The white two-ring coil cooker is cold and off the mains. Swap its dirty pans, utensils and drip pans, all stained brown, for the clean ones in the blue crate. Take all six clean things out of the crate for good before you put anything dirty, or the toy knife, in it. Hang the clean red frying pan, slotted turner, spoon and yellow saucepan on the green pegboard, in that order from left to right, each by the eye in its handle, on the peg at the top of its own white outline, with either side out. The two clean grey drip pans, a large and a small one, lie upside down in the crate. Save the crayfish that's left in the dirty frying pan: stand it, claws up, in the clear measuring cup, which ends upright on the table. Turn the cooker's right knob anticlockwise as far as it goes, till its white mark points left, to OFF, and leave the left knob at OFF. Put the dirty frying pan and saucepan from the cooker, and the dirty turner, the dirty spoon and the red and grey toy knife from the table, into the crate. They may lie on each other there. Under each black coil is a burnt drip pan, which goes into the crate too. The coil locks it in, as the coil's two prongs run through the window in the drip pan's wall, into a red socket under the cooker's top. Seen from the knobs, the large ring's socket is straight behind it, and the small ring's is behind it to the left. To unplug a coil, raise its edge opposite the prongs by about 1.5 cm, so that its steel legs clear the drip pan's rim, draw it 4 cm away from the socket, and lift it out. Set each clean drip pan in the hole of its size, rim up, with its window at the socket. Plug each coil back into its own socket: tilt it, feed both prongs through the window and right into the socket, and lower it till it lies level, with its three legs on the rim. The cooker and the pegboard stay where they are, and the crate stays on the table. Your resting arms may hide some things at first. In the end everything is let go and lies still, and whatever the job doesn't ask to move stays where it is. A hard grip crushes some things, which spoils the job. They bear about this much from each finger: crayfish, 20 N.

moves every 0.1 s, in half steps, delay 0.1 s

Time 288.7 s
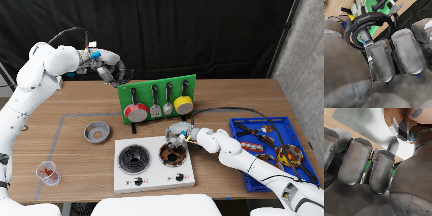C549 R510741405475597495518500402022e605675312 L462653413513599498517500599015e389645319

R499508498
R500500500
hold
hold
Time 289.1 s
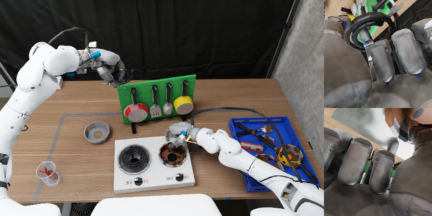C549 R509741406475597495518500402022e604675312 L462653413513599498517500599015e389645319

hold
R500500500500500500477
R500500500500500500477
hold
hold
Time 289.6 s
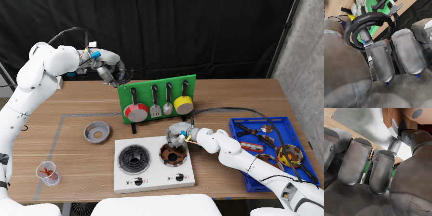C549 R509741406475597495518500402005e605675312 L462653413513599498517500599015e389645319

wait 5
R500488500
R500476500
R504452502
R506432506
R532428513506500506498
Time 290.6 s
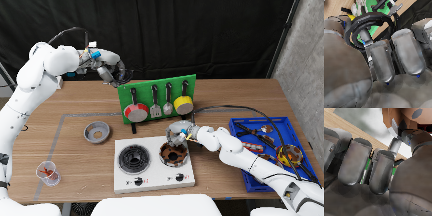C549 R510734405475597494518499402005e608672311 L462653413513599498517500599015e389645319

R558436518509500511498
R601458522512502511498
R623472522513502513498
R640484523510504512498
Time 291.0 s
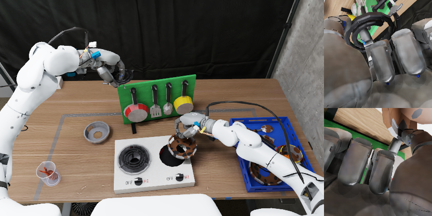C549 R525723408465594501519508402005e615664306 L462653413513599498517500599015e389645319

R640486520509504514498
R640490516507504512498
R641492511507506507498
R641496503504506507498
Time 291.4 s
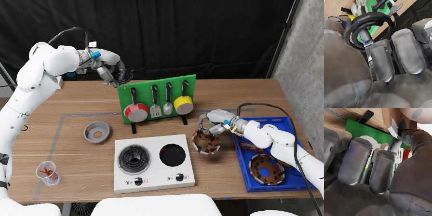C549 R552720411456590508516516403005e621657301 L462653413513599498517500599015e389645319

R638496498503506505498e503500486
R638504491500508500498e502502485
R635506481498508497498
R631514467493508493498
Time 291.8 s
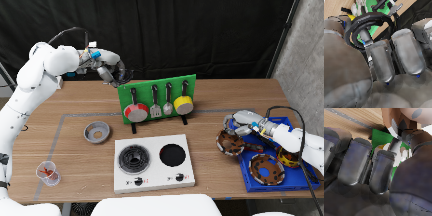C549 R578720408455589509513516402005e623654298 L462653413513599498517500599015e389645319

R629518461491510489498
R622528447488510484498
R616534437484510479498
R597542439484510479498
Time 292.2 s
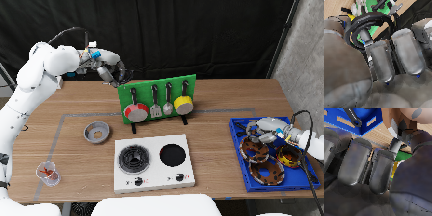C549 R602724399465594505507508401005e625649294 L462653413513599498517500599015e389645319

R581548444486508481498e508486471
R546560457490504488498e497522481
R526560477497504495498
R507552493
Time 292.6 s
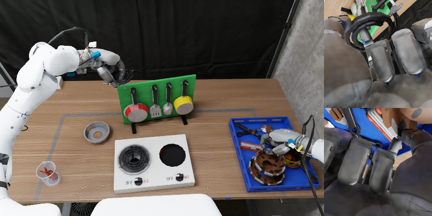C549 R613735391475597500504501400005e625648291 L462653413513599498517500599015e389645319

R503542501
R499524506
R499512506e489530502
R500502504e493522500
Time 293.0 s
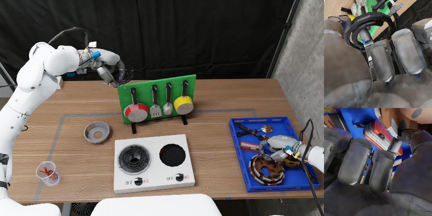C549 R614742390475597499504500400005e624655292 L462653413513599498517500599015e389645319

R499496506
R502496503
hold
hold
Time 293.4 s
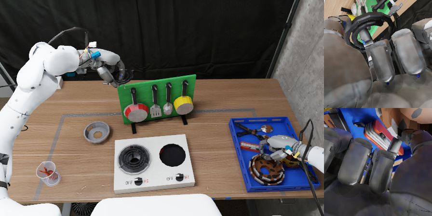C549 R614741391474597500503501400005e623657292 L462653413513599498517500599015e389645319

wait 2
R500500500500500500516
R500500500500500500516
R500500500500500500509
hold
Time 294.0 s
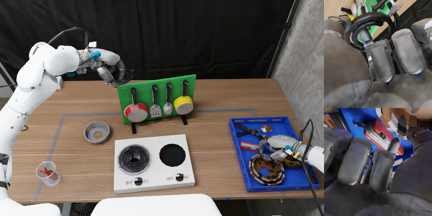C549 R614741391474597500503501400016e623656292 L462653413513599498517500599015e389645319

hold
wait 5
R501488497
R500476496
R498456497
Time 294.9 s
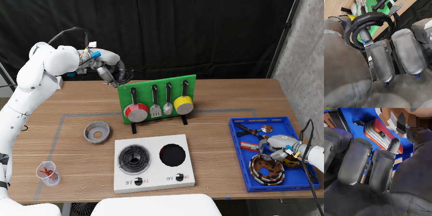C549 R614739391474597501503501400016e624654290 L462653413513599498517500599015e389645319

R495446496
R468454509500494496507e507482481
R439472519500490496507e500508486
R401480541504490500500
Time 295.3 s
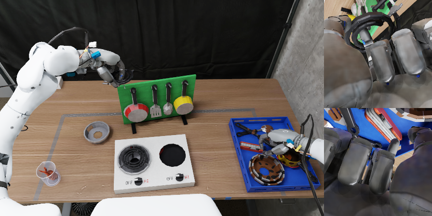C549 R608731393476597499506500400021e625650289 L462653413513599498517500599015e389645319

R384490552508488497500
R369496551508486497500
R367498551506486499500e474566523
R363494546506486499500e469568526
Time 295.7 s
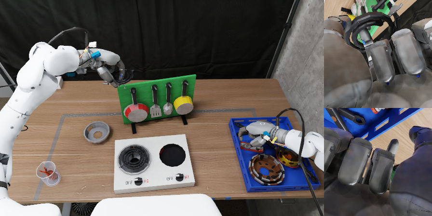C549 R585732402481598500514502401022e622658291 L462653413513599498517500599015e389645319

R361486545508488502500
R361488535509488499500
R359496524506488499500
R355496518506488499500
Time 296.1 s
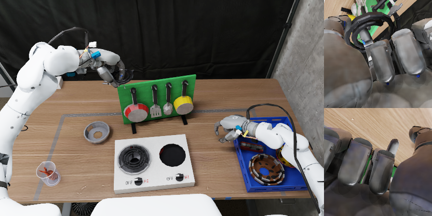C549 R559732409482598503522506403022e616669297 L462653413513599498517500599015e389645319

R357496517506488499500
R357496512504486500500
R358498511504486500500
R358498511506488499500
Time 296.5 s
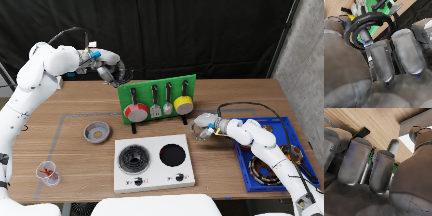C549 R533733412484599505529509405022e606677305 L462653413513599498517500599015e389645319

R356498508505488497500
R356496503503488498500
R357496502504488500500
R360500498503488498500
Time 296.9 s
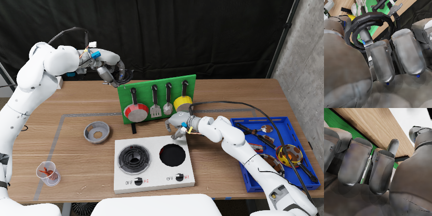C549 R505733414487599507537512408022e593684313 L462653413513599498517500599015e389645319

R361502493503488498500
R361500486505486497500
R362502480505486497500
R363504473505486497500
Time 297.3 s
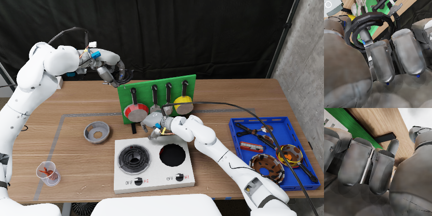C549 R478734412489599510544514412022e577686321 L462653413513599498517500599015e389645319

R365504469504486495500
R372504465502486496500
R380504467505488497500
R411504475503490498500
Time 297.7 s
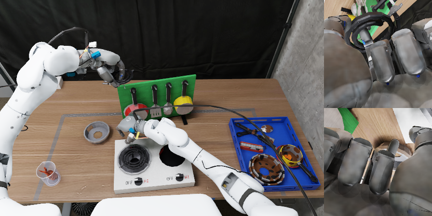C549 R453734406491599512552515416022e563686326 L462653413513599498517500599015e389645319

R438502480501492497500e463486516
R473500495
R490498499
hold
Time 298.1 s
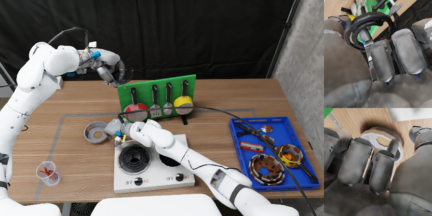C549 R446735404492599512555515418022e556685328 L462653413513599498517500599015e389645319

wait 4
R489504505
R479506508
R458510517501502502500
R443514526
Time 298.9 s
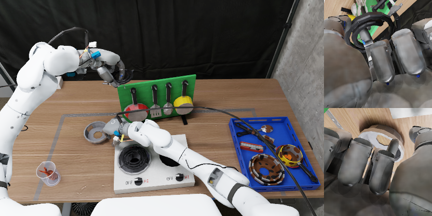C549 R441736406491599513554516418022e551683329 L462653413513599498517500599015e389645319

R438522525
R439524527
R457530522
R475536516
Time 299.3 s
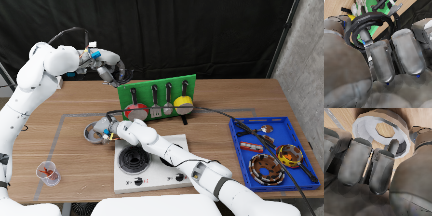C549 R429741411490599513554516418022e539678332 L462653413513599498517500599015e389645319

R490538511
R496534505
R498520501
R499512498
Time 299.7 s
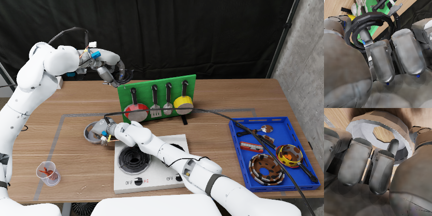C549 R428747412491599513554516417022e532674332 L462653413513599498517500599015e389645319

R497504499500500500477
R497500499500500500477
hold
hold
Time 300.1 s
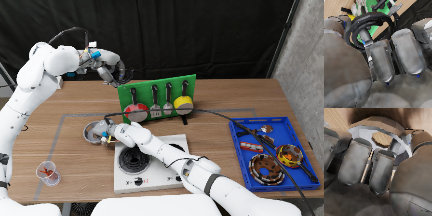C549 R428748412491599513554516417005e532674332 L462653413513599498517500599015e389645319

hold
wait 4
R500488500
R500476500
R504454500
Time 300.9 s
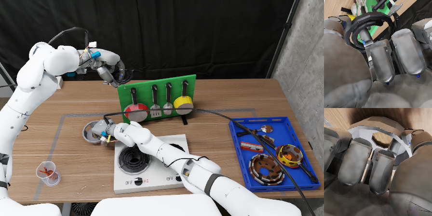C549 R428745412491599513554516418005e534674332 L462653413513599498517500599015e389645319

R508438497
R530434491495504508498
R552438481490508511498
R590458470485514514498
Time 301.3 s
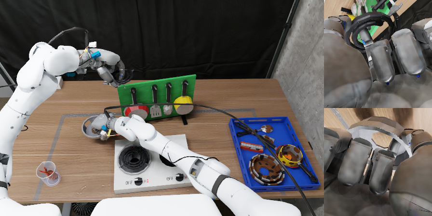C549 R434733410489599510552514416005e544679331 L462653413513599498517500599015e389645319

R607464459485516517498
R621478455485516514498
R622482454489514512498e615540439
R624488453494512509498e615528435
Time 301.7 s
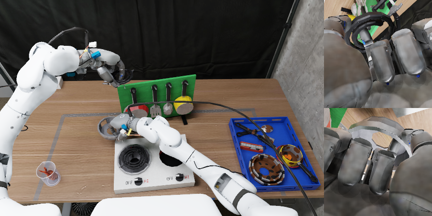C549 R456726402480598501541510409005e565688322 L462653413513599498517500599015e389645319

R627494454498510504498
R626498449497508499498
R627500451501506497498
R627502454503502493498
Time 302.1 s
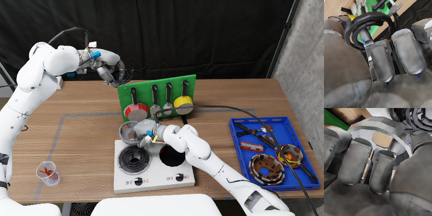C549 R481724393479598502536510407005e587690309 L462653413513599498517500599015e389645319

R627506454504498491498
R628510455506492487498
R628518455507488484498
R618528459505486482498
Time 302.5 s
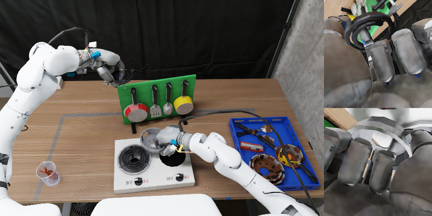C549 R505726384486599505542510410005e605682297 L462653413513599498517500599015e389645319

R609534462505486482498
R574536475503490489498
R546538483500494493498
R521530492
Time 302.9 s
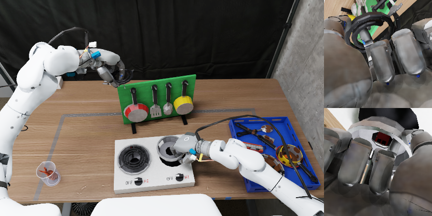C549 R520732378494600507550509414005e615673291 L462653413513599498517500599015e389645319

R510520496
R502510499
R501506497
R501504497
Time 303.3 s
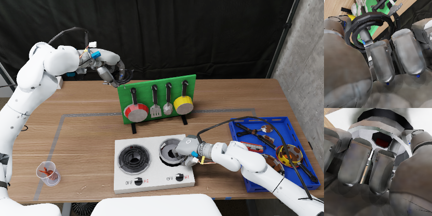C549 R521734378495600507550509414005e616672290 L462653413513599498517500599015e389645319

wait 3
R502506499
R500510500
R499520498
R497526499
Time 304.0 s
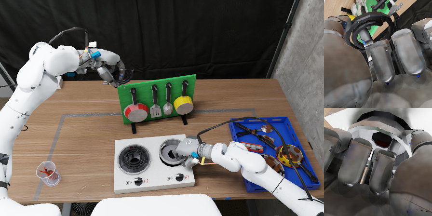C549 R521736378495600507550509414005e615673290 L462653413513599498517500599015e389645319

R499526498
R497524499
R497516499
R499510498
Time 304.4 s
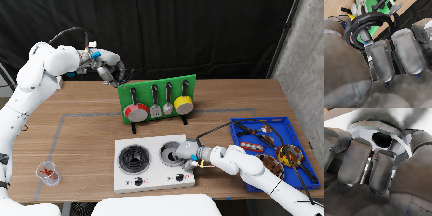C549 R521741378495600506550508414005e614674290 L462653413513599498517500599015e389645319

hold
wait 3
R498500501
hold
R498500501500502500517
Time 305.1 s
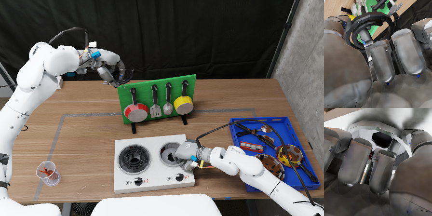C549 R521741378494600506550508414005e614675290 L462653413513599498517500599015e389645319

R499500503500502500517
R500500500500500500510
hold
hold
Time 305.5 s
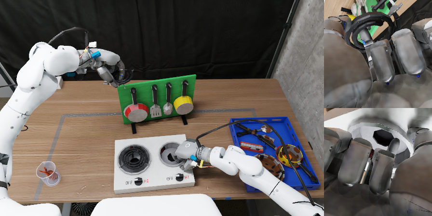C549 R520741379494600507550509414017e614675290 L462653413513599498517500599015e389646319

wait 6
R502492499 L512512493502502499490
R501480497 L524526485502506499490
R508462495 L545554470500510500490
R516448492 L562576459500512500490e494524480
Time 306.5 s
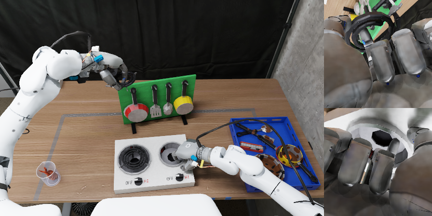C549 R521738377494600505550508414017e616672289 L467657411514599499520498598015e388648317

R537454484 L576594448497516499490e496530479
R548462475 L576600445498518501490
R556468472 L580602443498518501490
R557470474 L583602441497518499490
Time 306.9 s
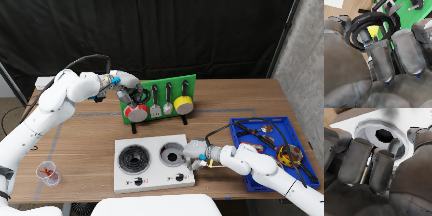C549 R530730373494600506549508413017e622663285 L481675402513599498530498595015e389655314

R550466504e508486471 L583600441499518498490
R541460531e494524487 L583598441499518498490
R531442575 L584598438497518499490
R525430604 L584600438497518499490
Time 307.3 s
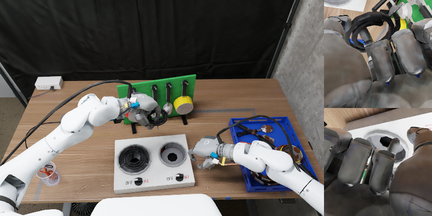C549 R539724376495600504550506414017e623659284 L497694392513599498541497591015e393664312

R521430612506502501500e479522572 L582598439499518498490
R516432608e473526574 L582600439497516499490
R507444583507500503500 L570598449497514499490
R506456562 L559592456497512499490
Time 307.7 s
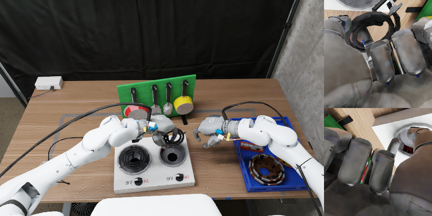C549 R543714394495600506549508413017e620662295 L513713381514599497551495586015e399673311

R500476531 L531586474497506499490
R494486513 L517580482
R493492504 L503568493
R494494501 L503554493
